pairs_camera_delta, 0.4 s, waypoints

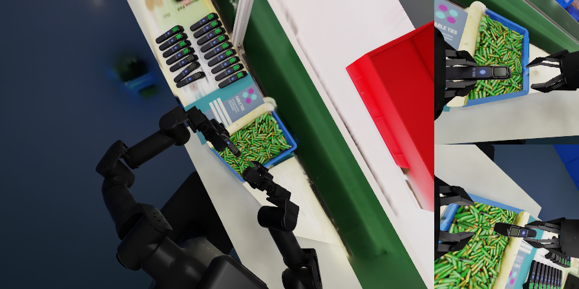R 141 108 1090, -39 -34 86, 58 -81 -7, 55. L 28 -27 1095, 49 31 82, -72 67 17, 30. Camera 1215, 0 -5 -100

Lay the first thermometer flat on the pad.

R: position x=-9 y=-2 z=-8 rotation rx=+1.5 ry=-8.4 rz=+14.6 grip=+1 | L: position x=+25 y=+31 z=-4 rotation rx=+0.1 ry=+0.2 rz=+4.1 grip=-30
